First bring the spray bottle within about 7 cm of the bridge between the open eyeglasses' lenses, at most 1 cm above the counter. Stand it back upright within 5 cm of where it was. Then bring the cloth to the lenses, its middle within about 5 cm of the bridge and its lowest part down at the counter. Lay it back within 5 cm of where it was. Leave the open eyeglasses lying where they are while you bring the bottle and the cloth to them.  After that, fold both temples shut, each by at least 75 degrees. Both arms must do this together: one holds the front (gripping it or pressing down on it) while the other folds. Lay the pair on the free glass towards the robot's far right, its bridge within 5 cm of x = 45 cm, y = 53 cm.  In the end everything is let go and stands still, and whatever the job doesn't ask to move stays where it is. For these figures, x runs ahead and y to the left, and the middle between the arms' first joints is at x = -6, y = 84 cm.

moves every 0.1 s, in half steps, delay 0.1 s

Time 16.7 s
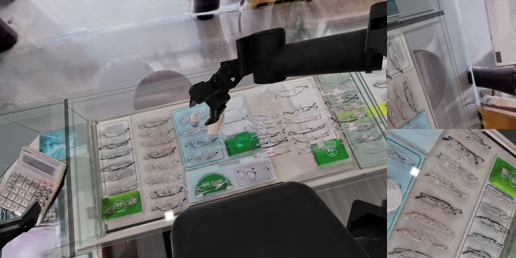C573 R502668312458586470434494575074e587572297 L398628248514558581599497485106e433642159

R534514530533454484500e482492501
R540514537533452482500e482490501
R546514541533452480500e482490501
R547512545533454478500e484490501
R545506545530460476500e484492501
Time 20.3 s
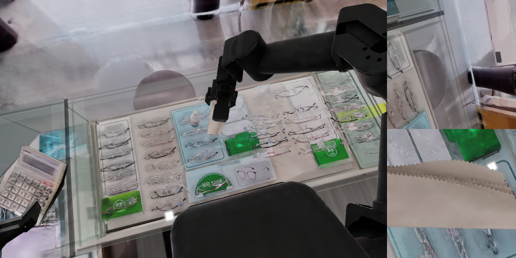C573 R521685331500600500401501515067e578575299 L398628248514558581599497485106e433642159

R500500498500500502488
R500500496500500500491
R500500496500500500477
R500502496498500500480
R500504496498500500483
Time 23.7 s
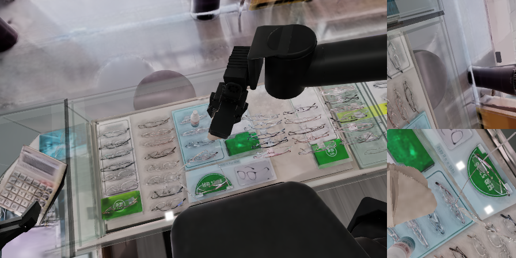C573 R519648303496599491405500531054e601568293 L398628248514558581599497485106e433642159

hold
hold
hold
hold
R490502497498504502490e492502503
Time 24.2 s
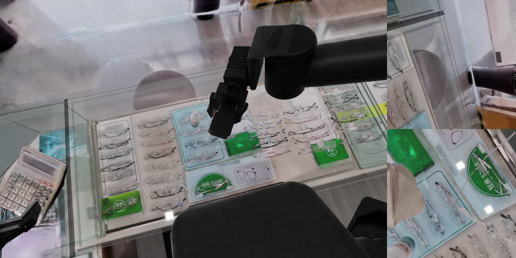C573 R519648303496599491405500532054e601569293 L398628248514558581599497485106e433642159

R461508488496510508490e479510511
R424516471491516515490e459522519
R395524453485522519490e442534524
R379528442483528521490e430546526
R376532430481530521490e422556523
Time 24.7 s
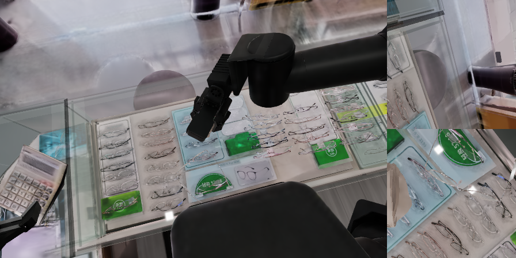C573 R502651297483597485412492547054e593573296 L398628248514558581599497485106e433642159

R383534419479532517490e419564519
R397534413477532509490e415568511
R414532408480528505490e418570505
R433528414482524501490e426566497
R455524419484518497490e438558492
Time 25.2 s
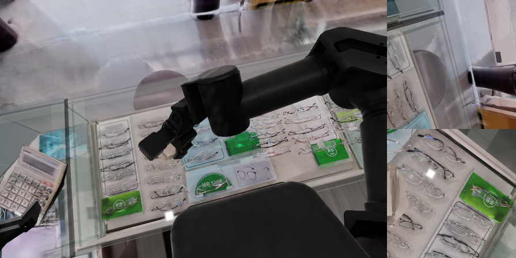C573 R477658278468592477430494571054e574587299 L398628248514558581599497485106e433642159

R470518438490512495490e452546491
R483510459494506498490e470528494
R491504481e488512497
R498502496
hold
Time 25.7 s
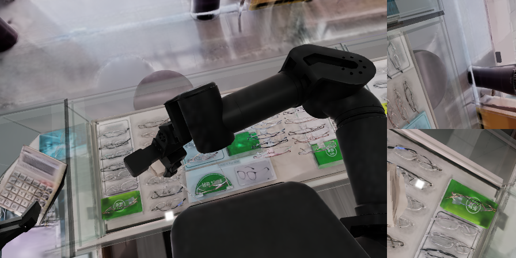C573 R472661267468591474436500577054e566595298 L398628248514558581599497485106e433642159

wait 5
R525518522506500492490e508492502
R584554573522500475490e528474506
R637572615533500460490e546460509
R626556600526502466490e540464506
R561522548513502483490e520480503
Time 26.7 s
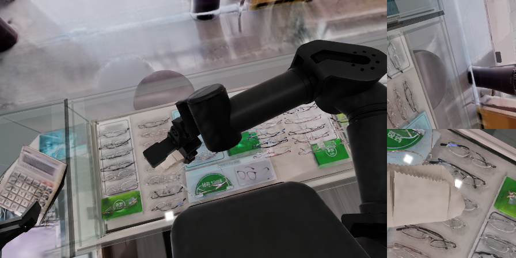C573 R489671282485598487436500577054e570591299 L398628248514558581599497485106e433642159

R517504513504500494490
hold
hold
hold
hold
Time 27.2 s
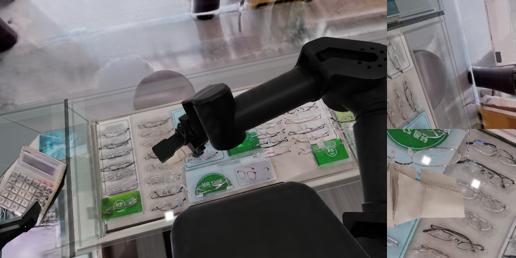C573 R494673286490599491437500577054e573589299 L398628248514558581599497485106e433642159

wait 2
R498492504498498502490e504494500
R491470513496494504490e512480501
R490440531496490506490e522464501
R489414545498486508490e530450500
R495394552500482508490e536440498
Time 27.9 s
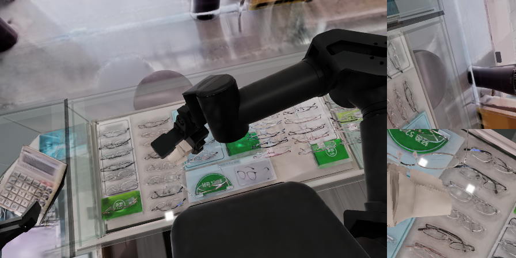C573 R493665287488598486431502572054e575584299 L398628248514558581599497485106e433642159

R507388553502480504490e536438494
R517396549504480500490e535444492
R517414541506482498490e529456492
R512444527506490500490e518472493
R505476514e510488497
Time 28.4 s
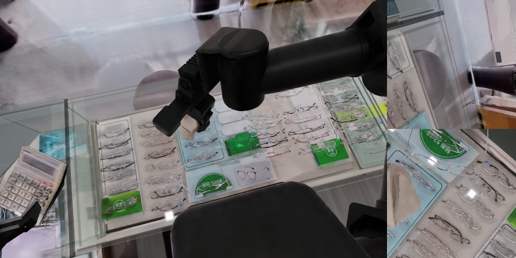C573 R495642297490598485419501558054e582572298 L398628248514558581599497485106e433642159

R502494506
hold
hold
hold
hold
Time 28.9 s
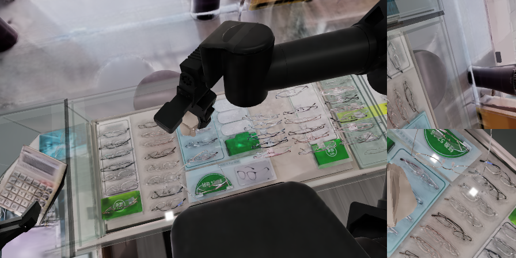C573 R496640298490599486418500558054e583571298 L398628248514558581599497485106e433642159

hold
hold
R512506503500496500490e510500499
R540526500502488500490e534500494
R577552493502480498490e563500488
R600568478498476498490e581502481
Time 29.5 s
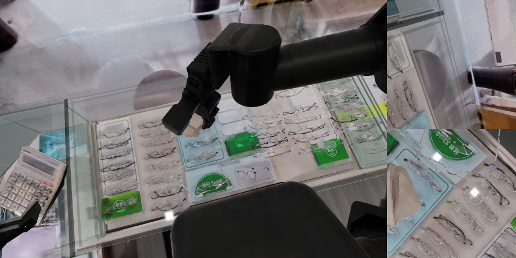C573 R501643298490599486415499552054e588571297 L398628248514558581599497485106e433642159

R605566460492474500490e586504475
R591554450490478501490e576504473
R560534462492486501490e549504481
R527514482496494500490e521502491
R506504496
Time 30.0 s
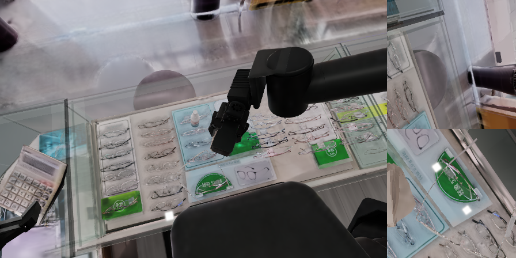C573 R520656289492598480407500536054e604572292 L398628248514558581599497485106e433642159

hold
hold
hold
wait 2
R498506508e498502502
R494518538504502500490e492510505
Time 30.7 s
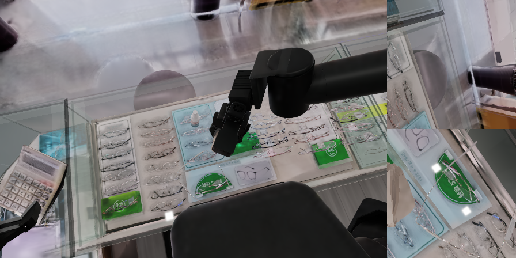C573 R521656289493598480406500535054e604572292 L398628248514558581599497485106e433642159

R489538573510504501490e481520511
R492558598512504499490e471530516
R499570610512502497490e463536518
R509578615514502493490e461542518
R519580607515500491490e461544516
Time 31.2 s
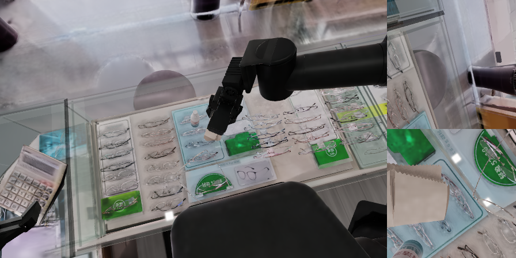C573 R519667312493599491407497536054e599577295 L398628248514558581599497485106e433642159

R524574590513500489490e465540512
R526560568509500491490e471534508
R516540539504500494490e482522505
R507520514e492510501
R500506500
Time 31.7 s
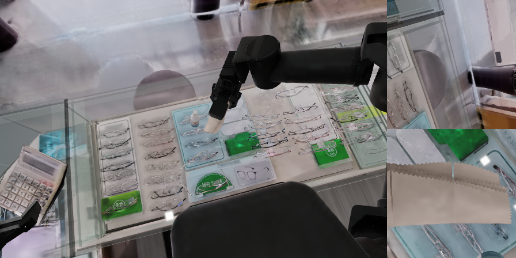C573 R524680330500600500407500536054e592585297 L398628248514558581599497485106e433642159

hold
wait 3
R500510500
R502514502
R502514502
R502508502500500500514
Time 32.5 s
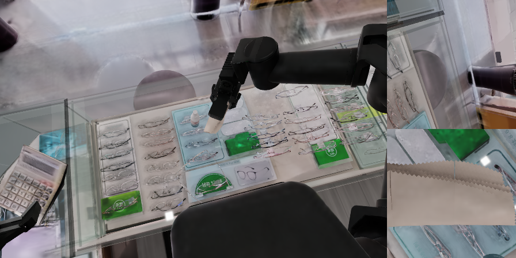C573 R524682330500600500407500536054e591586297 L398628248514558581599497485106e433642159

R500504500500500500514
R500502500500500500512
hold
hold
hold
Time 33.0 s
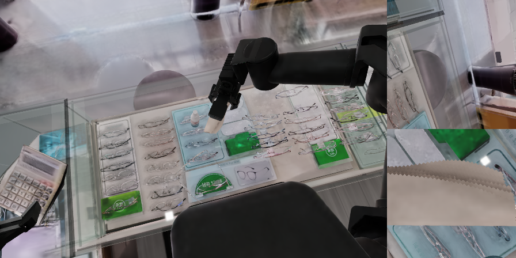C573 R524683330500600500407500536067e591586297 L398628248514558581599497485106e433642159

hold
R500492500
R500484500
R500476502
R502474504
R500472504500500500472
R500470502500500500472
R498478502502500500481
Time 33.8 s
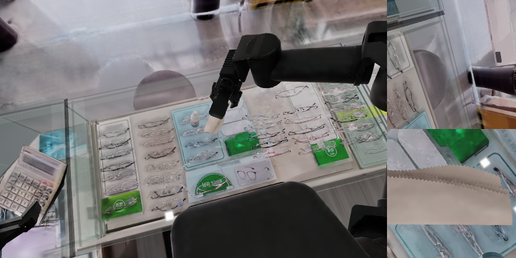C573 R524679330501600499406501535052e592584297 L398628248514558581599497485106e433642159

R500488502502500500495
R500494502
R500496502
R500496502
R500496502
R500496502
hold
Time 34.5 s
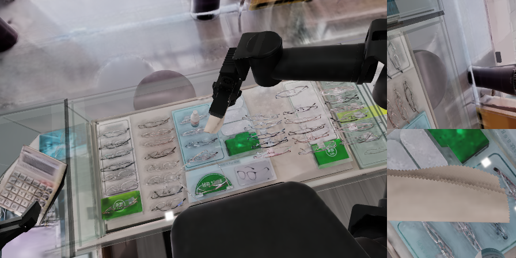C573 R524677330501600500406500535040e593583297 L398628248514558581599497485106e433642159

hold
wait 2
R495498492496504504500e506500498
R482494473489516513500e514500497
R469486452481530523500e527500492
R464480436474540528500e537500488
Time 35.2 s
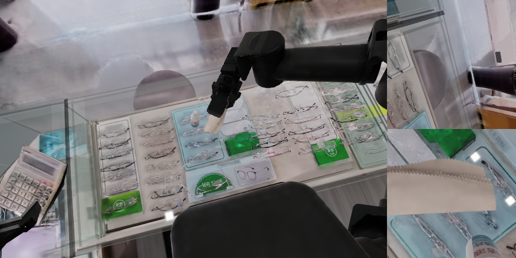C573 R521676327494600495410497543040e595583296 L398628248514558581599497485106e433642159

R466474430470546526500e541500487
R477472426469546520500e541502485
R484474431471540516500e537502484
R494484441475530510500e531502488
R500492462484518503500e519502491
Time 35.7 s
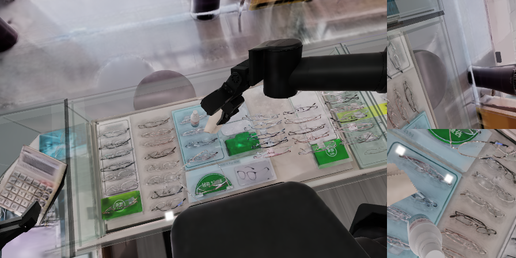C573 R515669309469592477434497575040e604583293 L398628248514558581599497485106e433642159

R501498484494508502500e506502496
R498500496
hold
hold
hold
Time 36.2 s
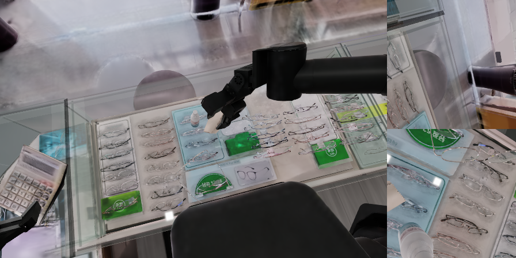C573 R515668306467591474439500579040e605583292 L398628248514558581599497485106e433642159

R489500485e496500502
R463492452498504504500e488500505
R443486410498506504500e479500509
R449484385e475502510
R467488386500498498500e475504510
R485492421e484504507
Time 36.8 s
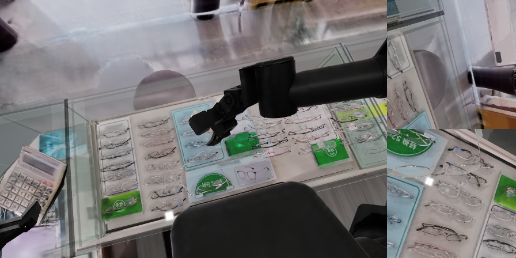C573 R506666289465590476443500582040e602583294 L398628248514558581599497485106e433642159

R494496464e492502503
R499500492
hold
hold
hold
R496510496 L500500500500500500489
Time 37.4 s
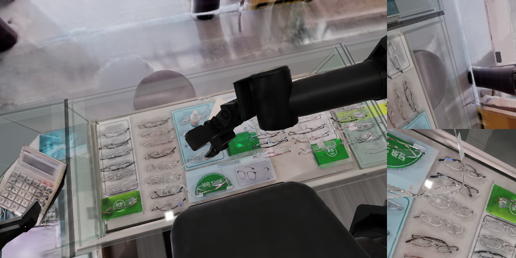C573 R505665282465590475442500581040e601583294 L398628248514558581599497485106e433642159

R492520496 L500500500500500500489
R492524496500500498494 L500500500500500500481
R492526496500500498494 L500500500500500500487
R492526496500500500493 L500500500500500500482
R492526496 L500500500500500500488e497490488
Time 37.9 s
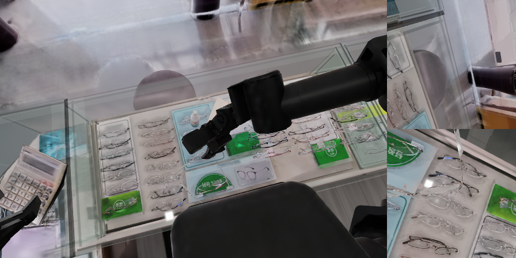C573 R503669281465591476442500581034e598585295 L398628248514558581599497485085e433642159

R494516498 L500500500500500500492e497490486
R494514498 L496500496498500502487
R494518498 L500500500500500500489
R496516496 L502500502500500500492
R496516498498498498494 L502500502500500500487
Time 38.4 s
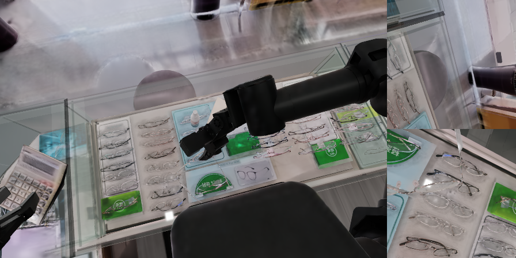C573 R501673280465591476442500581032e596588296 L398628248514558580599497485065e432641158

R494516500500498500494 L500500500500500500488
R494516498 L500500500500500500492
R498512498
R500506498500500500474 L500500500500500500489
R500502500500500500474 L500500500500500500489
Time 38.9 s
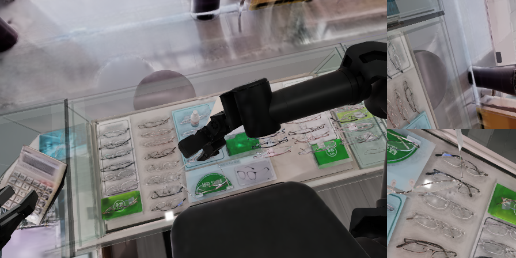C573 R500676280466591475441500581021e594589296 L398628248514558580599497485052e432641158

R500502500500500498485 L500500500500500500492
hold
hold
hold
hold
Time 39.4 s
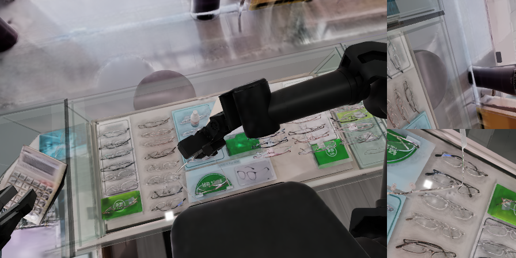C573 R500676279466591475441500581002e594589296 L398628248514558580599497485043e432641158

R502496502 L500500500500500500489
R502492502 L500500500500500500489
R500490500 L500500500500500500492
R498488500500510502498 L500500500500500500487
R498486500500520502498 L500500500500500500489
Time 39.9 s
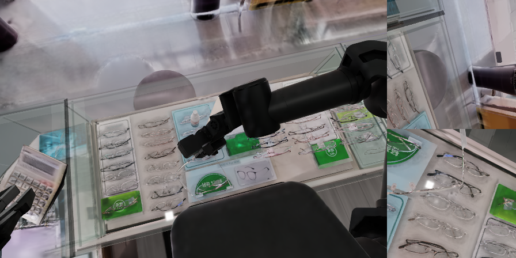C573 R500676280466591476442500582002e594589296 L398628248514558580599497485031e432641158

R498488498500520502498 L500500500500500500492e499492490
R496488496500518502498 L500500500500500500487e499492490
R496490498500518502498 L498500498500500500489
R496490498498516502498 L500500500500500500493
R496492496498514502498
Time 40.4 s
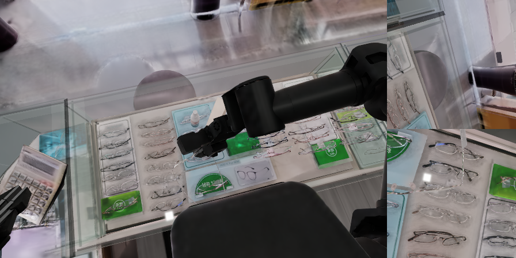C573 R500673280462591482458500591002e596591296 L398628248514558580599497485012e432640157

R496492498500514502498 L500500500500500500488
R498492498500512502498 L500500500500500500488
R498492498500512502498 L500500500500500500495
R498492498500514500498
R496494498500512500498
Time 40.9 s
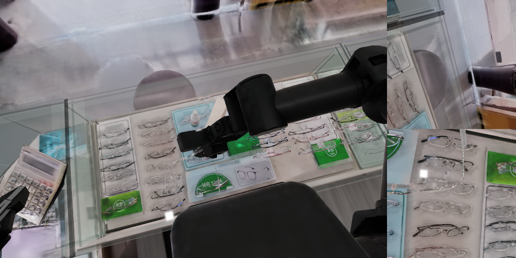C573 R500672280460591487470500595002e596593295 L398628248514558580599497485000e432640156

R496492498500512502498
R496494498500512502498
R498494500500512502498
R498492500500514502498
R498492500500514502498
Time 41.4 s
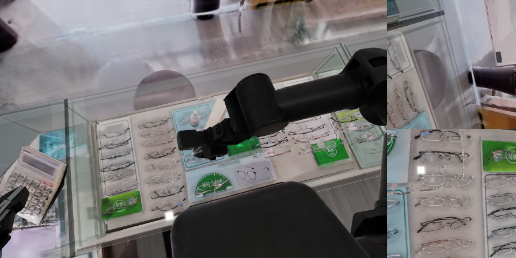C573 R500671280459591492481500598002e597595295 L398628248514558580599497485000e432640156

R498496500500506500498
Le499494492
R496498500 Le499494492
R496496500
R496496500
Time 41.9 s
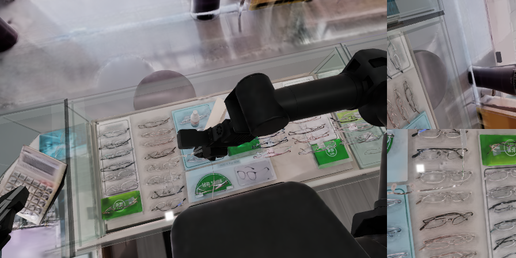C573 R500671280459591494485500599002e597596295 L398628248514558580599497485000e432639156

R498498500
hold
hold
hold
hold
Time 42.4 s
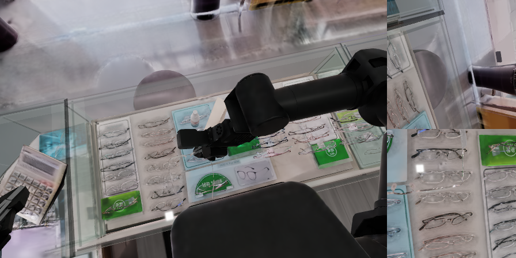C573 R500670280459591494485500599002e597596295 L398628248514558580599497485000e432639155

L502502504500502502500e498498500
L507510516498508506500e492494498
L520524533493514510500e484488497
L533538550491522511500e476482497
L550550561491530513500e470478496
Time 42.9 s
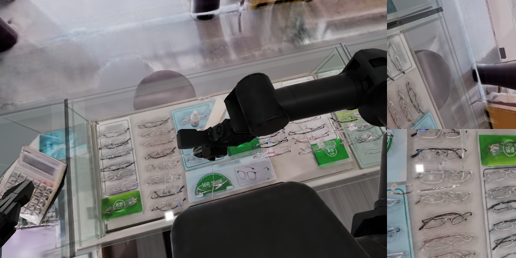C573 R500670280459591494485500599002e597595295 L400631253516560578598502479000e429637155

L566564564491534515500e466472494
L588576562491538513500e464470494
L609586555491542511500e462466496
L624592544494542506500e462464498
L639596525496542500500e464464500
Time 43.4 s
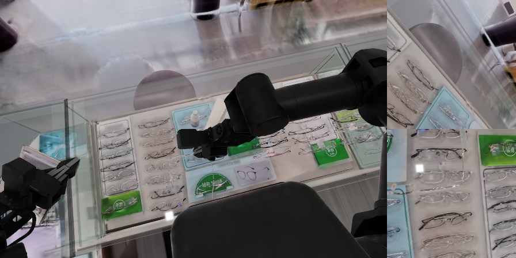C573 R500670280459591494485500599002e597595295 L419648269530567568585513450000e421630154

L646596503496538496500e466464500
L649592481495534492500e468464502
L645582463493530488500e470468504
L631570452493526486500e474470504
L614556447493520484500e478474503
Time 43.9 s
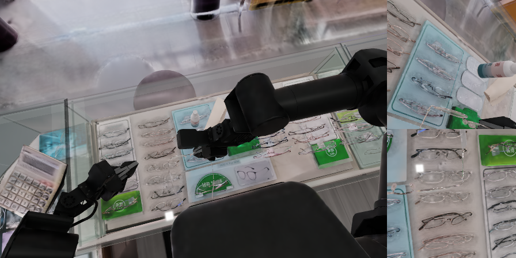C573 R500670280459591494485500599002e597595295 L454668268551565556568509427000e413622154

L593544448493514486500e482478503
L567532456495510490500e486482501
L540518470496506494500e492488500
L517508485e498494500
L506502494
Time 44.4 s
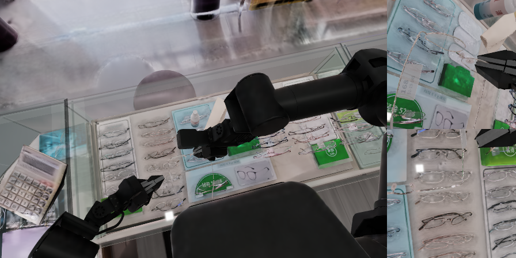C573 R500670280459591494485500599002e597595295 L472676259562562548561501421000e409618155

hold
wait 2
L514500503
L524500505
L528498508
L527498510
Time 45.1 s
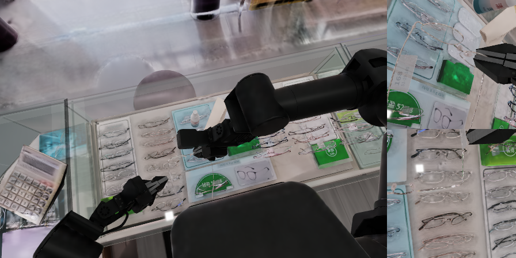C573 R500670280459591494485500599002e597595295 L475677259562562548561500421000e409619156

L527500510
L525498512
L527498512
L529498512
L527498510
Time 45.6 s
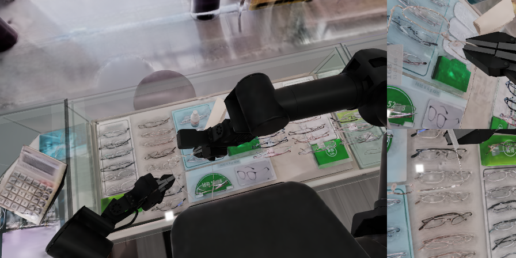C573 R500670280459591494485500599002e597595295 L482677261562562548561500421000e410624160

L525496516
L523496521
L524494526
L515494519
L517494517
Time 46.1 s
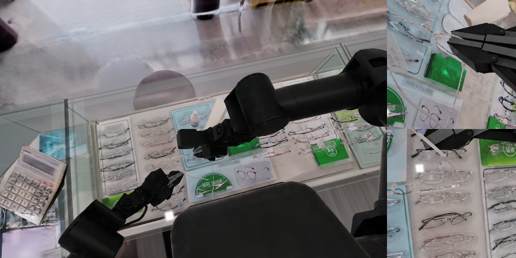C573 R500670280459591494485500599002e597595295 L487678264562562548561500421000e412630165

L519498519
L525496524
L515496517
L509496521
L506500526
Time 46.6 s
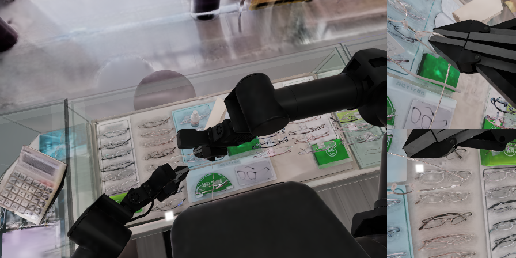C573 R500670280459591494485500599002e597595295 L492677267562562548561500421000e415635170

L508498531
L510498531
L515494513
L520492495
L523490485
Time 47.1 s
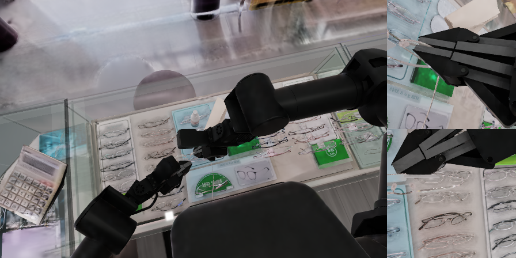C573 R500670280459591494485500599002e597595295 L494677272562562548561500421000e417640175

L525490488
L527488490
L528484494
L518486499
L518486499
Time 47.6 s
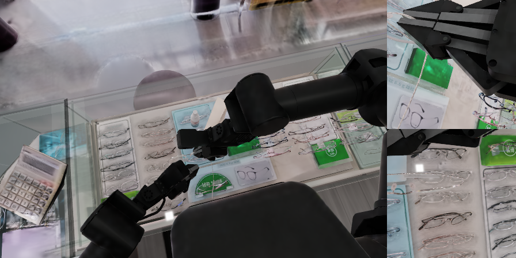C573 R500670280459591494485500599002e597595295 L500675269562562548561500421000e419642175

L522486497
L528484496
L520488499
L520488499
L522486499
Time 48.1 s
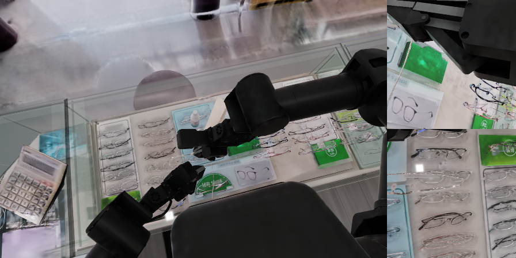C573 R500670280459591494485500599002e597595295 L505672267562562548561500421000e422644177

L528482498e511512521
L518486499
L520492501
L526496504
L528496504
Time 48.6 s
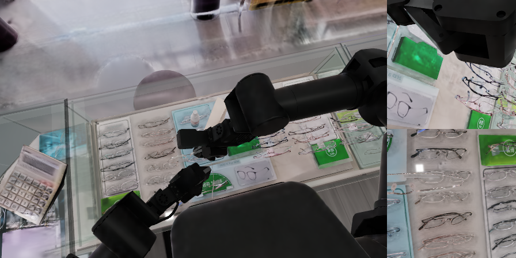C573 R500670280459591494485500599002e597595295 L510670266562562548561500421000e425647180

L526496506
L528500506
L526498506
L526498504
L528498504
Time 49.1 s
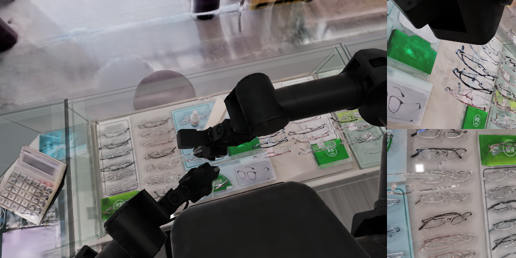C573 R500670280459591494485500599002e597595295 L516670267562562548561500421000e429650184

L526498504
L520508505
L516520507
L514524505
L514524505
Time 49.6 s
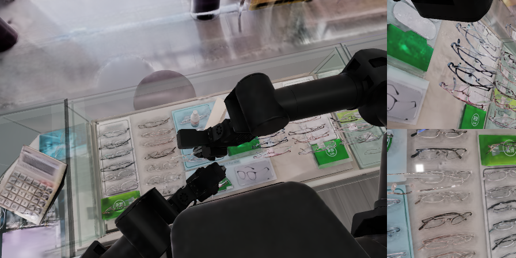C573 R500670280459591494485500599002e597595295 L521672267562562548561500421000e433652186

L516524505
L514524505e498500508
L496514502e486494501
L478506499
L474504496
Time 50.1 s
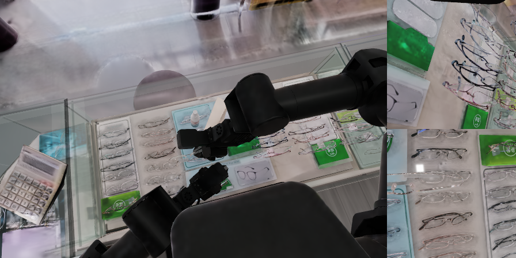C573 R500670280459591494485500599002e597595295 L523677268563561548561500421000e432651186

L470504496
L466506494
L468508496
R504502502 L466510496
R506504504 L460512498
